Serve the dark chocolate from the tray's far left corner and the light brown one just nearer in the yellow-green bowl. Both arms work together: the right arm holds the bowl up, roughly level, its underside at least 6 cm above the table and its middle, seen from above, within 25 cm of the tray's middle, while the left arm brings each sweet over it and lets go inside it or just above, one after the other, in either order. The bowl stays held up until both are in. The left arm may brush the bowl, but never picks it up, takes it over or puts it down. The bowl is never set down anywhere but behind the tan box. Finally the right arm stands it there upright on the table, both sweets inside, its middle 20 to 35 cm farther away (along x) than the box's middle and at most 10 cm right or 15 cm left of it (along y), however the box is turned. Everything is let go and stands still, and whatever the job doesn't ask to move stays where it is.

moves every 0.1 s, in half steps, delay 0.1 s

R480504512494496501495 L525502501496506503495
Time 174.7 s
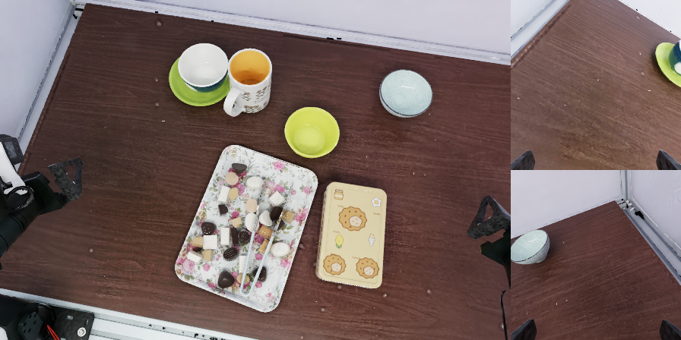C572 R610652279527547584588523458095 L410660304510562578593466515094

R460508526491492504495 L551504500491512504495
R441512540485490505490 L578502501487518507489
R433500552487490505493 L585494508487516509492
R434490556489494506500 L584480514492514510495
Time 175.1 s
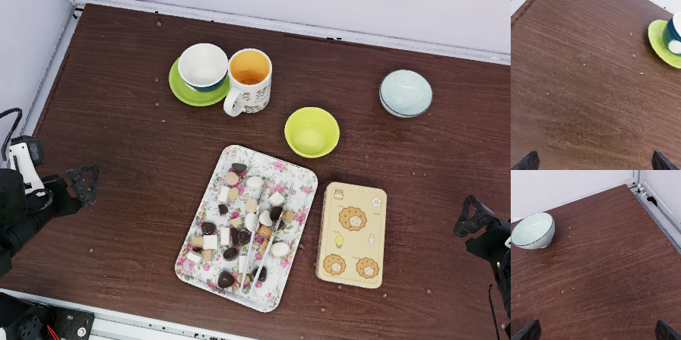C572 R603657282521555581590521462086 L419664302516568571595469508085

R437492553489496506492 L583478516492512510491
R437496553487496507492 L582474514493510507491
R435498552485496507495 L582478514491510508495
R456494537491498504500 L557482511495506507500
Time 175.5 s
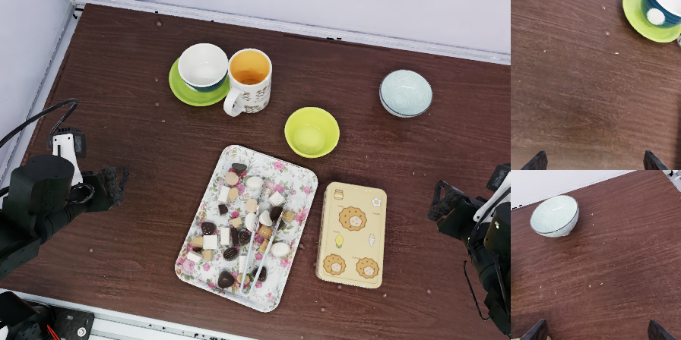C572 R591658291513562577592521467076 L433665303521575563597475499075

R454496538489498504493 L557484511495508507492
R451498538489496504493 L563484510493510507492
R434498550485494505495 L584484510491514508494
R449498539489496504500 L565482511495510507500
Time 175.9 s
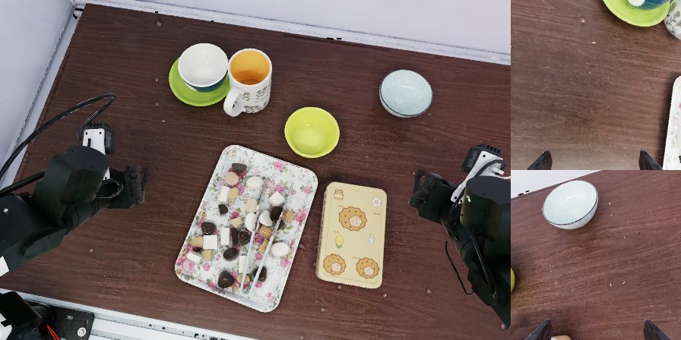C572 R581660298508569572593520470070 L446665303522580555597479492067

R448500535487496507492 L565486508493510507492
R444502536487494507492 L566488505491512508492
R428502547483490507495 L587490505487516509495
R442502536487492507500 L568490505491512506500
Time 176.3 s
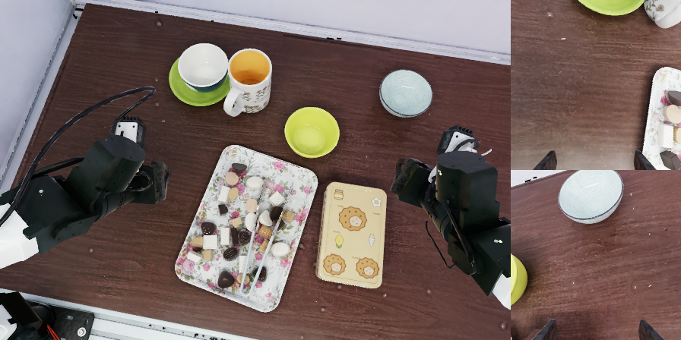C572 R574661303505573568594520472062 L455665304523584550597482486060

R441506532485492507493 L567498499489514506491
R441506532483492507493 L569504497487516507491
R425506545484488509495 L589508499485522507495
R439504533487490507500 L573504496489518504500
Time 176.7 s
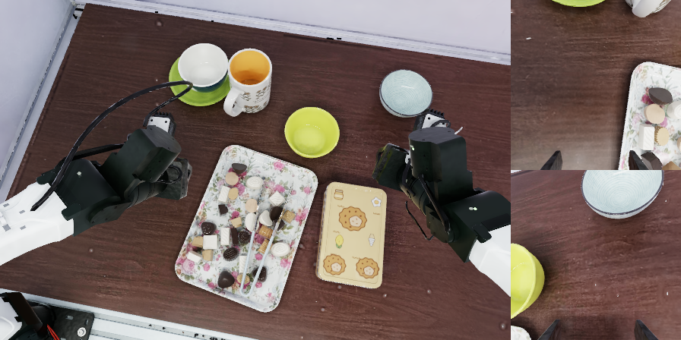C572 R565663310499578562595521475056 L466667305523587543597485480051

R443508523485492507493 L564508493489518504492
R451504520485492505493 L553508491489518506492
R447498529487492507500 L560508496489518506495
R452502524487492507500 L556510495491518506500
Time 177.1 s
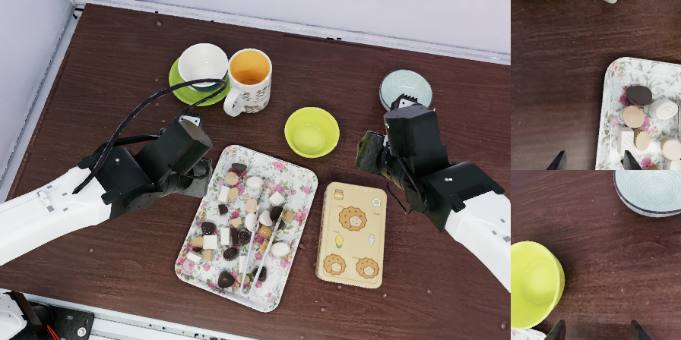C572 R557665315494582557595522479049 L475670305523591535596485475044

R460506514487494505500 L546508493491516506500
R473502505491498504500 L529498492495512503500
R475498505493498504500 L527494495496512503500
R476496505495498503500 L523496493498510502500
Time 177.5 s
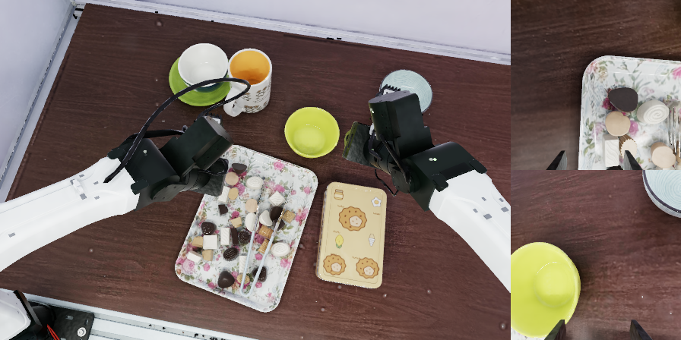C572 R552667318491585552595522480049 L481673305523593530595486471044

R476494511 L527498495498510502500
R476496511496498503500 L527500495496510503500
R477498509495498503500 L528498496496510501500
R475496509495498503500 L528496498496510501500
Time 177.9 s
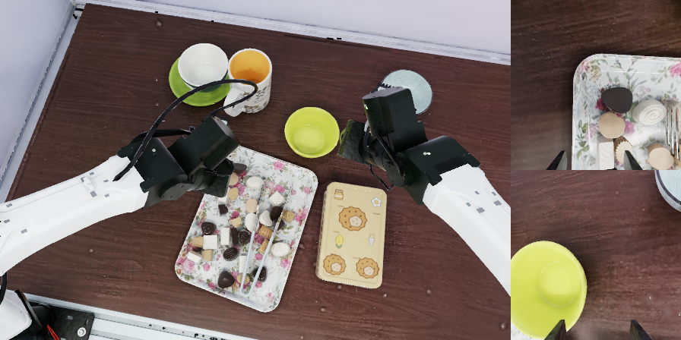C572 R550667319490586550596523481049 L484675305522594527594487468044

R479494508 L524494495498510500500
R484494503 L517494495500508500500
R488494500 L513492493500508500500
R492494500 L511490496500506500500
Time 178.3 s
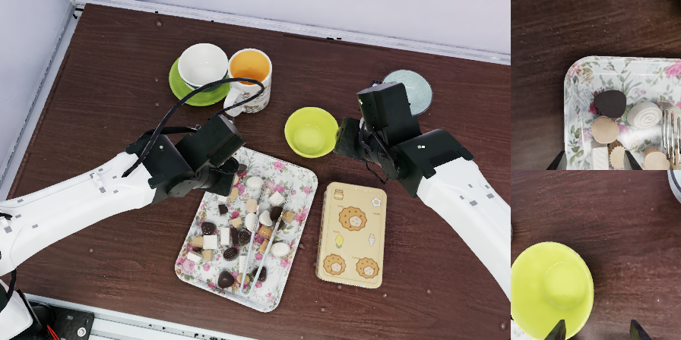C572 R548667320489587549596523481049 L485675305523594526593487467044

R492492502 L511490496
R490492502 L511490496
R490492502 L510490498
R491492504 L512490498
R491492504 L510490498
R491492504 L510490498
R491492504 L510490498
R491492504 L512488498
R491492504 L510490498
R492492502 L510490498
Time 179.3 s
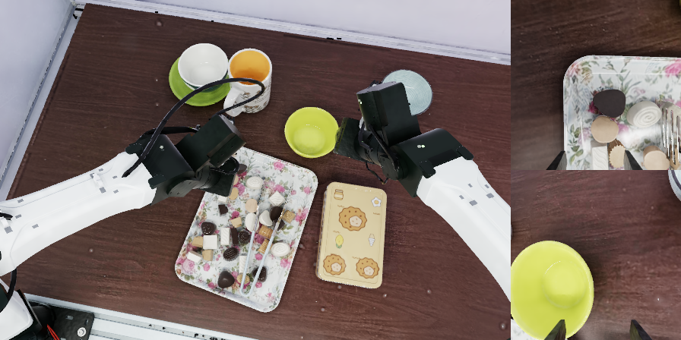C572 R548667320489587549595523481049 L485675305523594526593487466044

R496496499 L507494496
L507494496
L507492496
L507494496
L507492496
L507494496
L507494496
L508492498
L507494496
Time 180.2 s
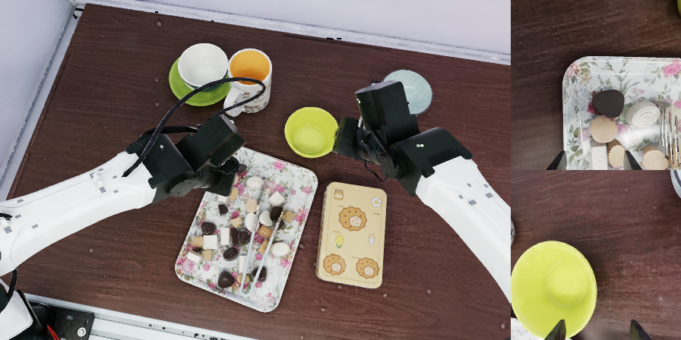C572 R547667320488587548595523481049 L485675305523594526593487466044

L507494496
L508492498
L508492498
L508492498
R498512509500500500495 L511508496
R495526515500500500495 L515524495
R493540524500498500494 L517532495
R491552528 L518536496
R492546532 L514538497
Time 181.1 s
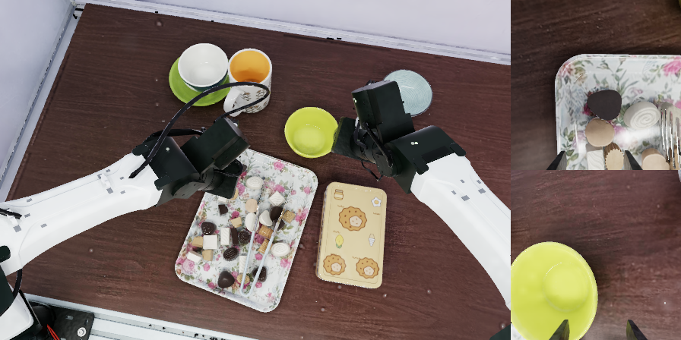C572 R547670321489588547596523481043 L487677304523594525593487465044

R493534534 L509540496
R493524534508500500500 L507540496
R493522536509500502500 L507540496
R494524534508500500500 L505530497
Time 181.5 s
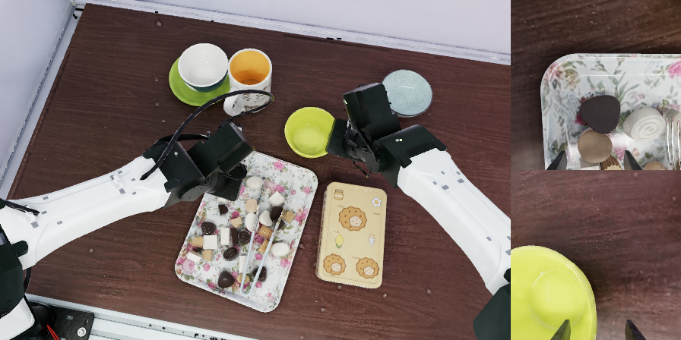C572 R545677324489588546596522481042 L488682304523594525592487464044

R496526533506500501500 L503522495
R499518525 L501514496
R502506520506500501500 L499510496
R503498516506500501460 L499510494
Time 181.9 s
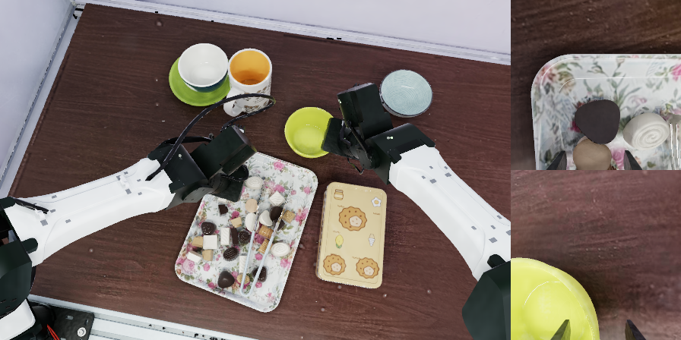C572 R544682327489588546596522481042 L489684304524594526592487464044

R503494516506500501460 L497512495
R505496513506500501476 L497512495
R505498513506500499493 L497512495
R505496513506500499493 L497512495
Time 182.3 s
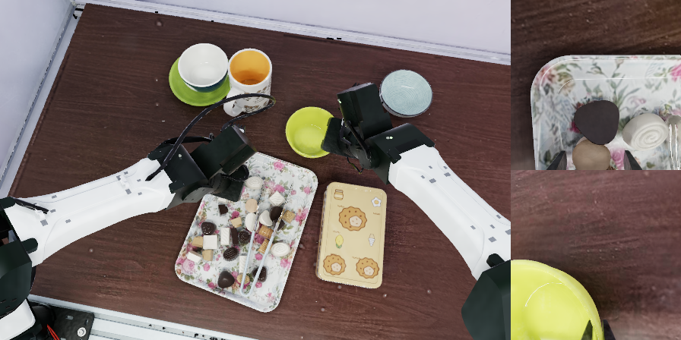C572 R544681327488588546595523481007 L489684304524594526592486464044

R505496513506500499493 L497512495
R504472511506496501493 L497510495
R504446507506494501493 L497508496
R503418504504490501493 L497508496
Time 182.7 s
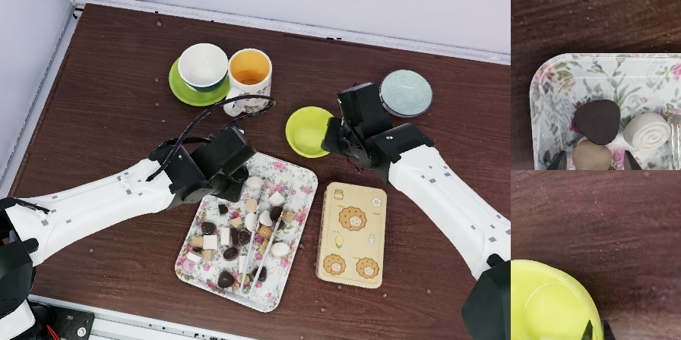C572 R544680327488588546595523481007 L489684304524594526592487464044

R503396495504488499493 L497508496
R504384489504486499493 L497506496
R506384466504484499493 L497506496
R507384445506482499493 L500504498
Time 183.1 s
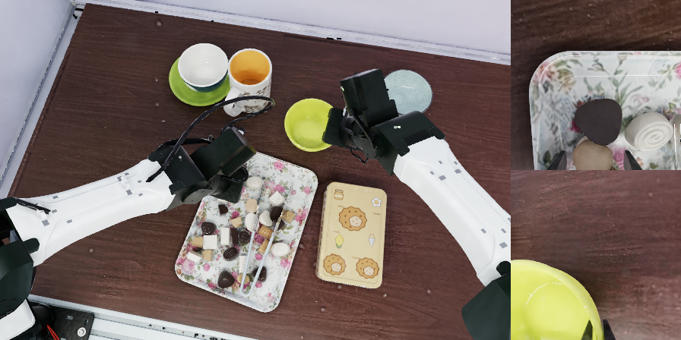C572 R543672328487588546596523484007 L489685304523594525592487464044

R508386435506480499493
R508410419506480501493
R504444405504480499493
R501476392500480498493
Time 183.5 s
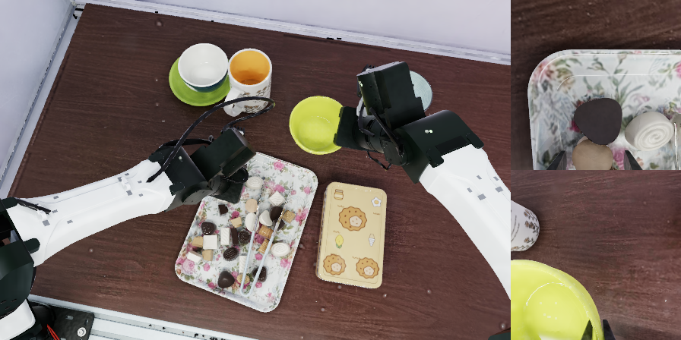C572 R544658317483588545597523492007 L489685304524594525592487464044

R498484398504480499493
R496484407509482502493
R496482419513484504493
R495480432513486506493
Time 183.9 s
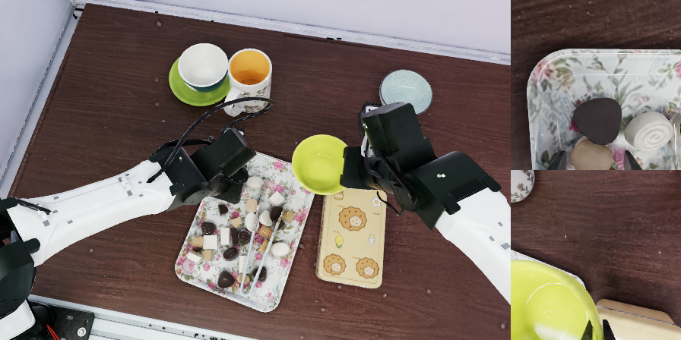C572 R545660301482590540598521497007 L489685304524594525592486464044

R493480442513486506493
R495482466513490504493
R497484484511492504493
R498484500511494504493
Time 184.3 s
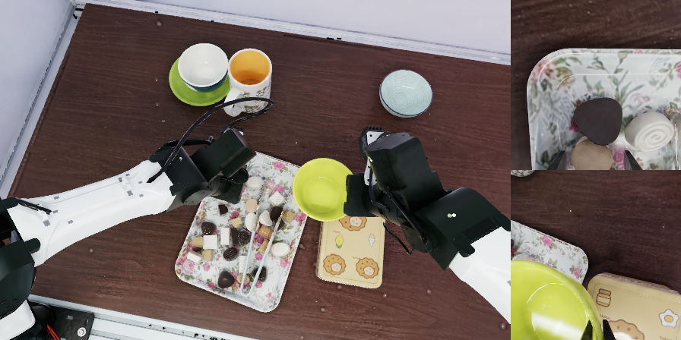C572 R544659292479589541597522502007 L489685304523594525592486464044

R500486502511496502493
R502488500509496502493
R502488500509496502493
R502486500509496502493 L500502500500500502473
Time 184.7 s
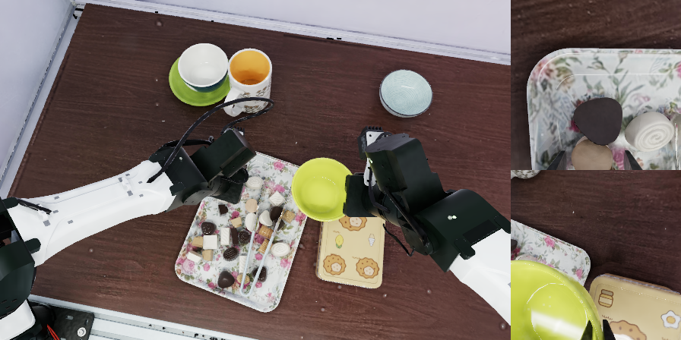C572 R544659292478589541597523503007 L489685304523594525592486464044

R502486500509496502493 L500504500500500502473
R502486500509496502493 L500502500500500502483
R502486500509496502493 L500502500500500500491
R502486500509496502493 L500502500500500500491
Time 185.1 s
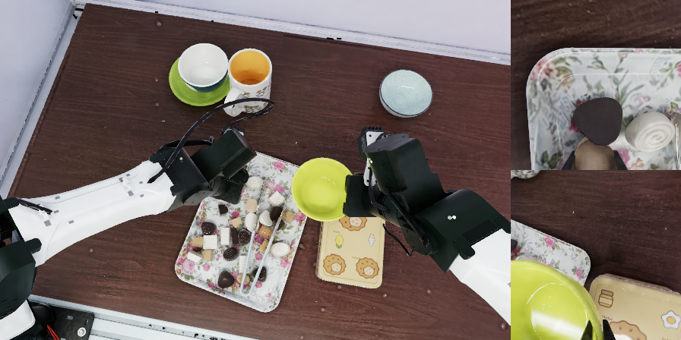C572 R544659292478588542597523503007 L489685303523594525592487464027

R502486500508496500493 L500502502500500500491
R500488502506498501493 L498478500
R501494504 L498454500
L502424500
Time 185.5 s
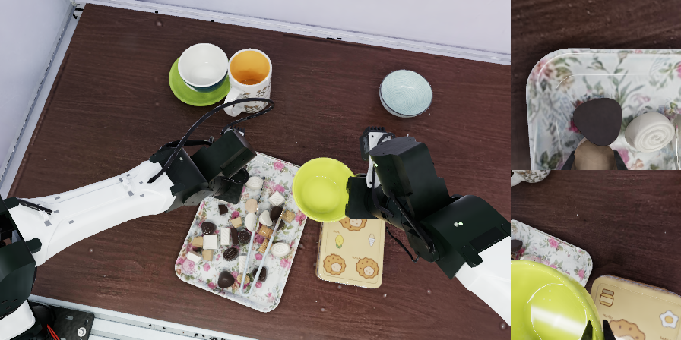C572 R544657292477587544597523505007 L489685303523594525592487464027

L504396499
L510386500
L518380490502500491490
L522378479500500488490
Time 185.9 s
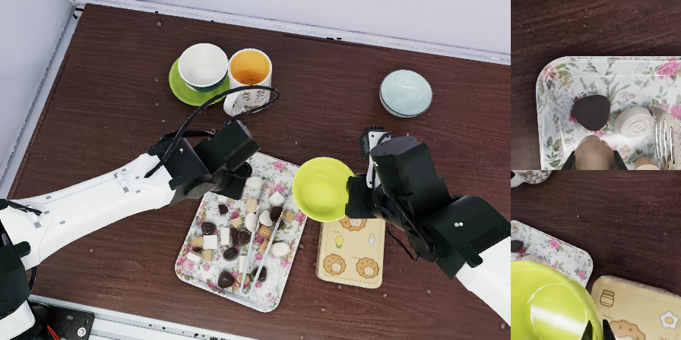C572 R544657292477587544597523505007 L490677304522595524593488464027

L530372476499500484490
L537368472498500480490
L538366468498500478490
L540368464496500478490
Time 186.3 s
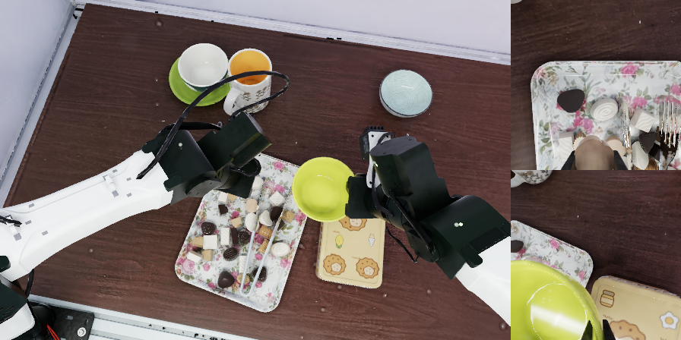C572 R544657292477587544597523505007 L495666302525594524592484464027

L527394470496500482490
L527396470495500483490
L524400469493498483490
L534388465494500481490
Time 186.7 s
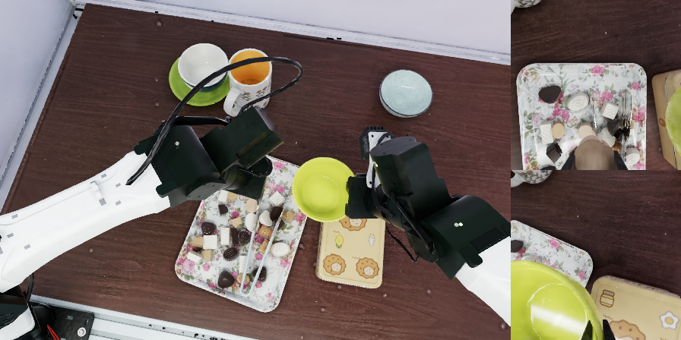C572 R544657292477587544597523505007 L501654298532592524591478465027

L529412470495500485490
L536438464491502485490
L546460462487500488490
L562460461487500484490
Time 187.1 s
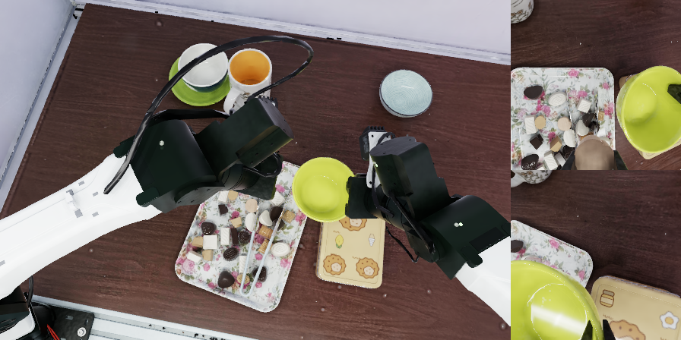C572 R544657292477587544597523505007 L507641295540589524589470465027

L570472462488500482490
L560486464490502482490
L549498472491500485490
L547498482495500485490
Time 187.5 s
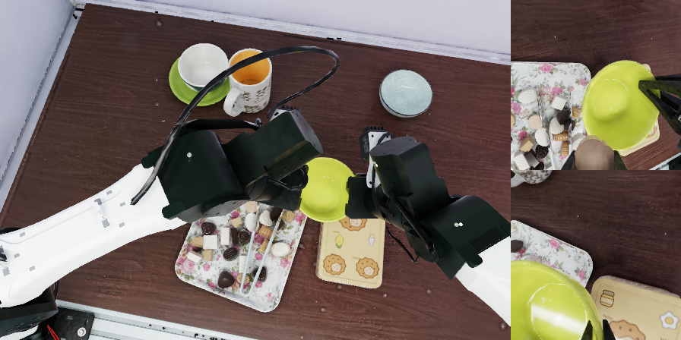C572 R544657292477587544597523505007 L516641290544587520587464466027

L545498489495500485490
L535490493497500486490
L531486494497502486490
L527484495499502486490
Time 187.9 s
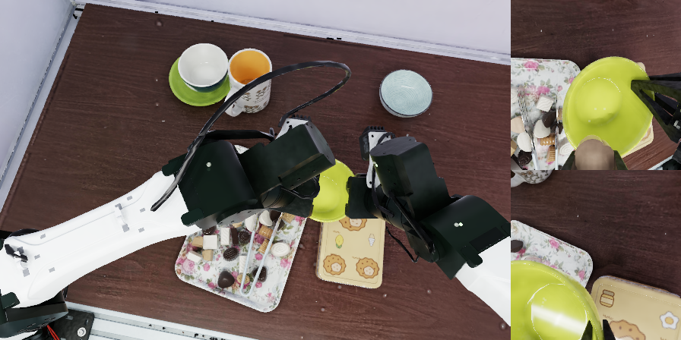C572 R544657292477587544597523505007 L521644288546587519586461468027

L529486494499502486490
L529490492497502486490
L527496491498502488490
L525504491496502491490
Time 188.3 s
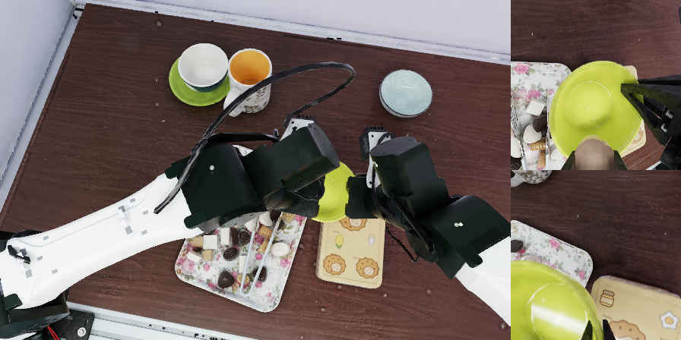C572 R544657292477587544597523505007 L524643288549585520585458468027

L521502492496502493490
L517498495497502495490
L513494495497504495490
L511488496499504494490
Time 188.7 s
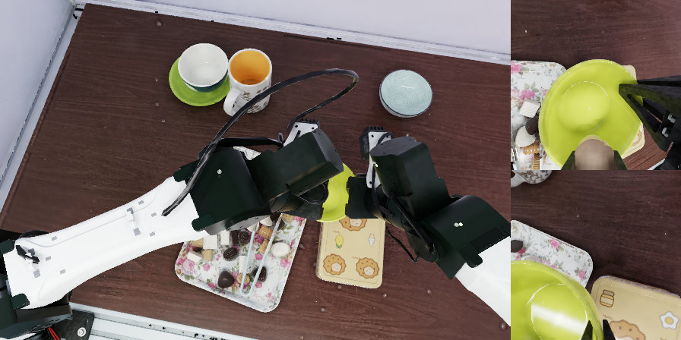C572 R544657292477587544597523505007 L525646287549585519585458468027

L509482496498504492490
L509480496498502492490
L509480496498502492490
L509480496498502492490
L509480496498504492490
L509480496498504492490
L507480496500504492490
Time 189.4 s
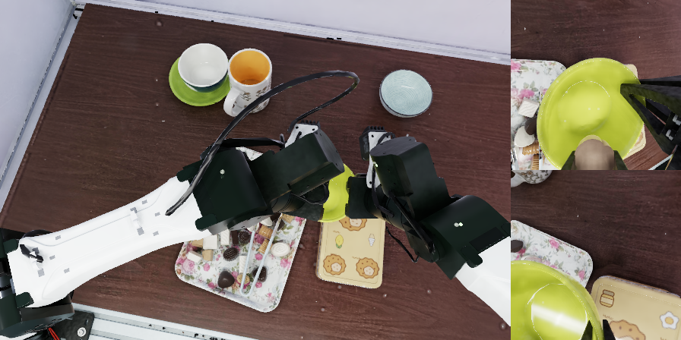C572 R544657292477587544597523505007 L526646287549585518585457469027

L508480498501502494490
L508480498501502494490
L506482499501502494490
L506482499501502494490
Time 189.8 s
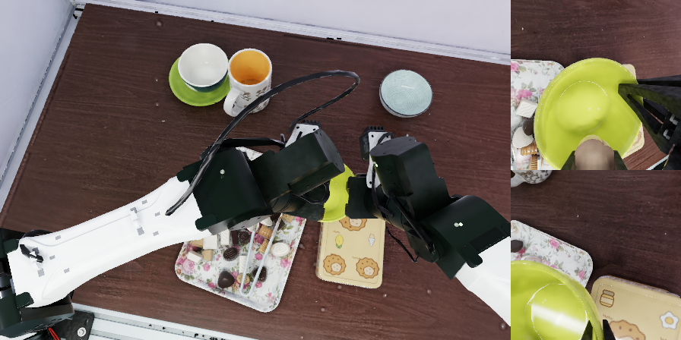C572 R544657292477587544597523505007 L526646287550585518584457468027

L506482499501502494490
L504482499
L504482497
L504482497
L504482497
L504484497
L504482497
L504484497
L504484497
L504484497
L504484497
L511496502
L517508505
L526522509
L533538514
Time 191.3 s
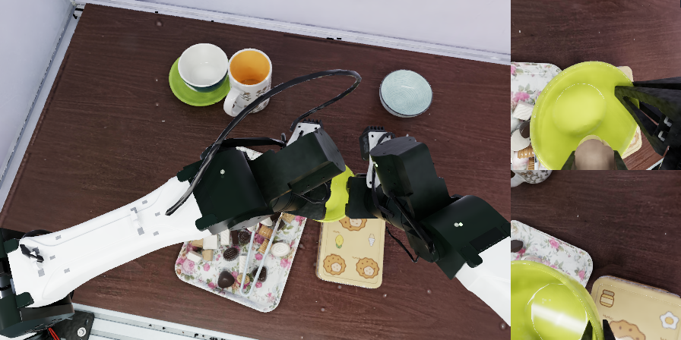C572 R544657292477587544597523505007 L527646287552584519584456468027

L533542514
L531534514
L523508512501502494514
L518486509502502491511
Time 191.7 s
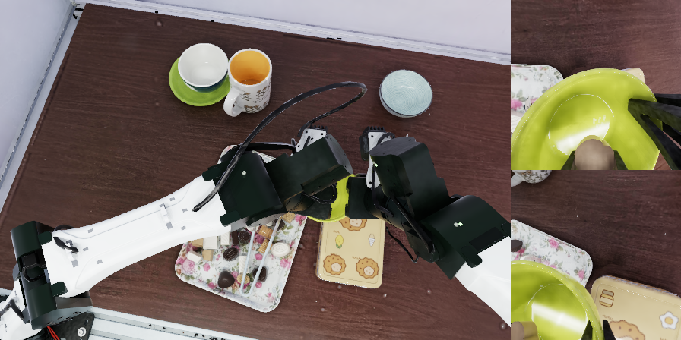C572 R544657292477587544597523505007 L530655289550585518585457468028

R498496500 L511480506501502494509
R498494500 L505486505
R500494500 L505486505
R500494500 L501490506
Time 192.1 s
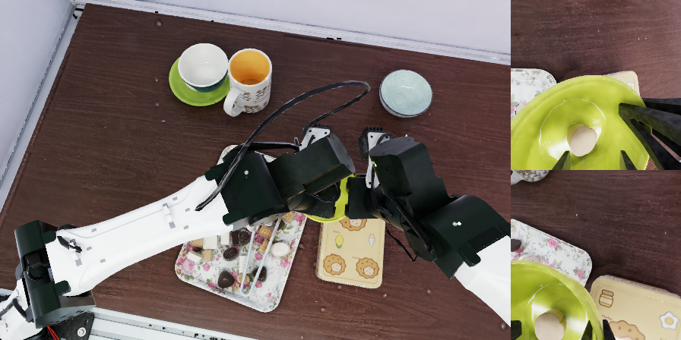C572 R544658292477587544597523505007 L532654289552584518583455468038

R500494500 L490470500
R500494500 L479450496
R500496500 L458418492
R500496500 L439386490
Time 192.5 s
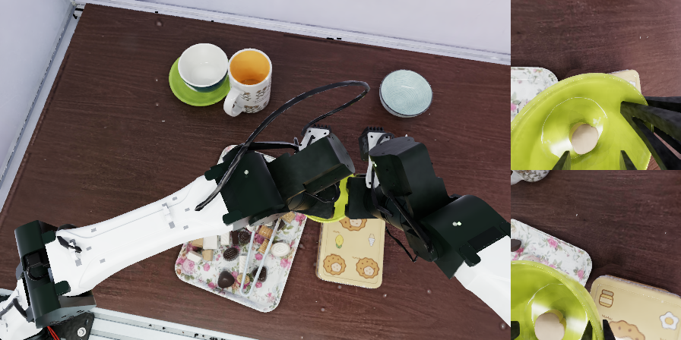C572 R544658292477587544597523505007 L531654288550585517584456468038

R500496500 L419382504506496499500
R500496500 L404386519509490502500
R500494500 L400408530511488506500
R500494500 L393456546509484515507
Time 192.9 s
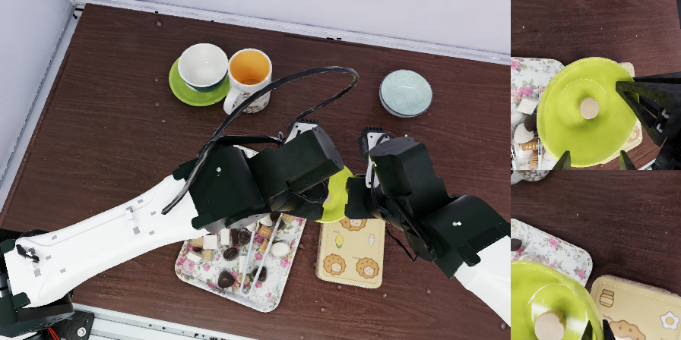C572 R544658292477587544597523506007 L524642287550585518584456469038

R500496500 L389496555511482522507
R500496500 L391512556511482524505
R500496500 L397518555513482524500
R500496500 L405514554516482519500
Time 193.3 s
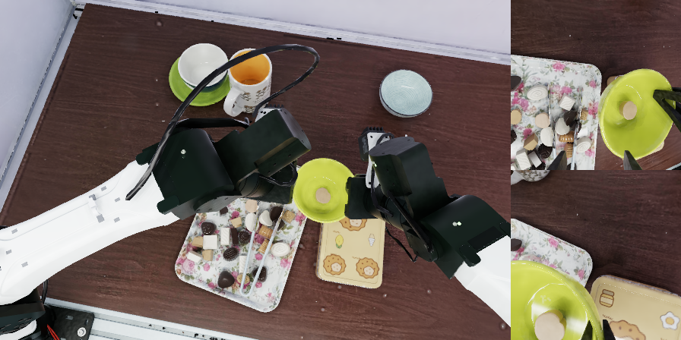C572 R544658292477587544597523506007 L511644293540589523591465476044

R500496500 L412516550518482517500
R500496500 L424524550517482515500
R500496500 L434530550519482515500
R500496500 L442536548519482513500
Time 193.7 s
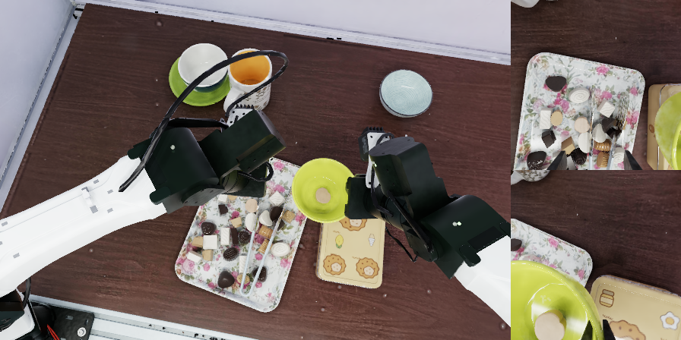C572 R544658292477587544597523506007 L498655299525592528596479484044

R500496500 L451542549521480512500
R500496500 L458536547520480510500
R500496500 L471520547520482506500
R500496500 L482518544517486503500
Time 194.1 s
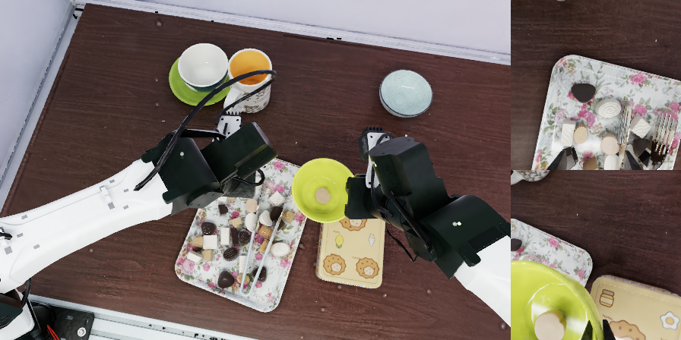C572 R544658292477587544597523506007 L493664301517593533598487488044

L488522541513490502500
L489530535509492502500
L488532531507494503500
L489530529505494505500
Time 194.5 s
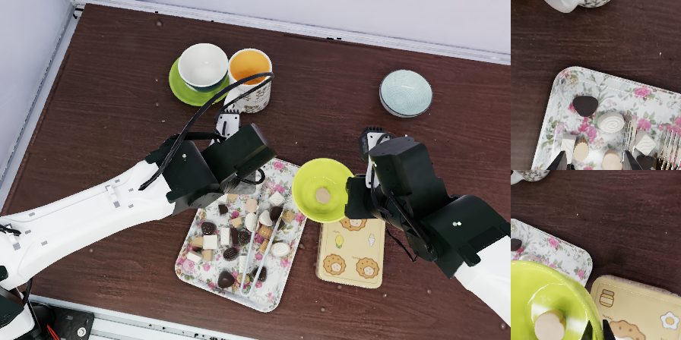C572 R544658292477587544597523506007 L493668305517591537598486490044

L491524526505494505500
L493522526505494505500
L491520524505494503500
L491516524505496503500
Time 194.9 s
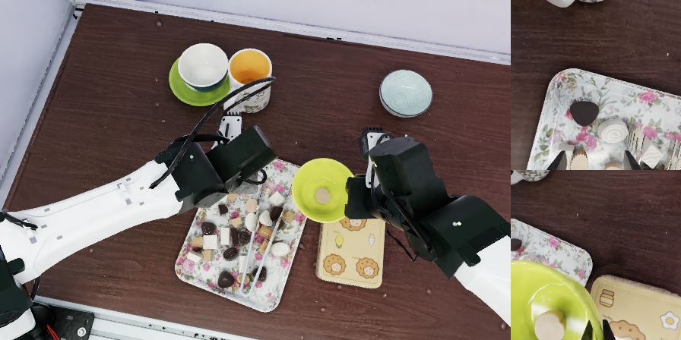C572 R544658292477587544597523506007 L494671305517591538599486490044

L491516524505496503500
L486514521503496505500
L484514520503494505500
L483510518501494506500
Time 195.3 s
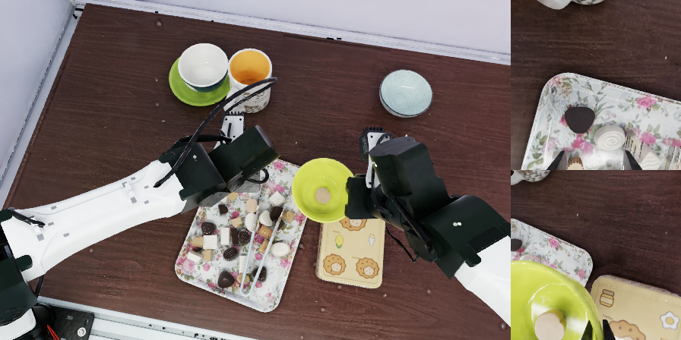C572 R544658292477587544597523506007 L495673306518591538598485490044

L483506516503496505500
L481506516503496505500
L481504516503496505500
L481506516503496505500
L481504516501496506500
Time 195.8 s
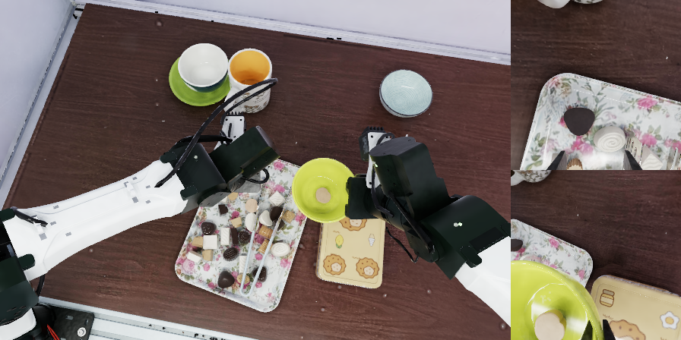C572 R544657292477587544597523506007 L495673307518591538598485490044

L481504516501494506500
L481504516502494508500
L480504514502496508500
L480504514504496507500
L480502514503496505500
L480500514503496505500
L480500514503496505500
L480500514503496505500
L480502514503496505500
L480502514503496505500
L482500514503496505500
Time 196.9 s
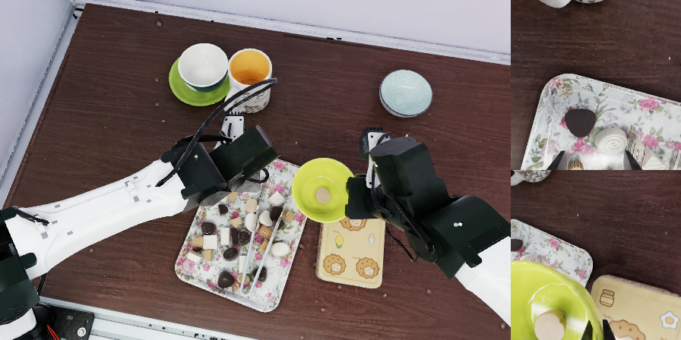C572 R544657292477587544597523506007 L495674307517591538598485491044

L486500511503496505500
L486500511503496505500
L488500511503496505500
L488498511
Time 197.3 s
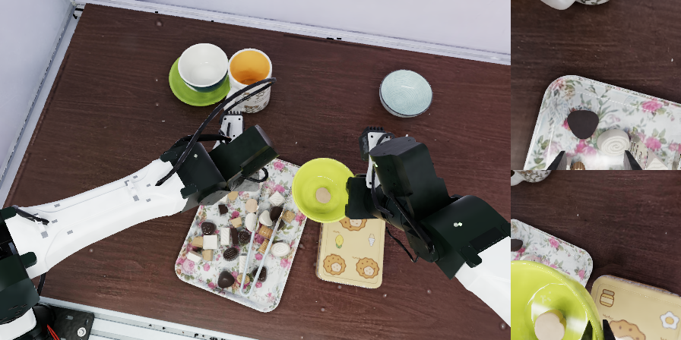C572 R544657292477587544597523506007 L494674307517591539599486491044

L487500509
L487500509
L487514515
L486530521
L486530521
L486538521
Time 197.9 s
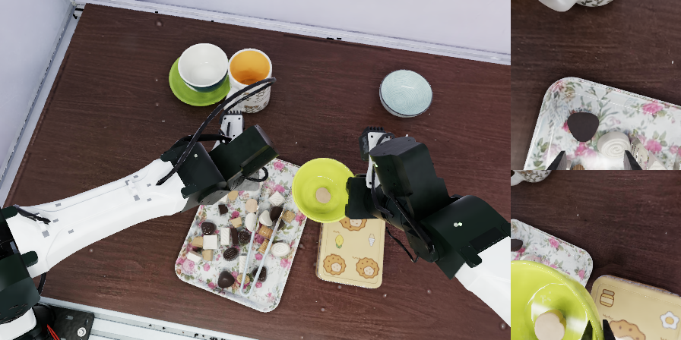C572 R544657292477587544597523506007 L494675308516591539599486492044

L490534520
L493524518
L493524516
L491524514
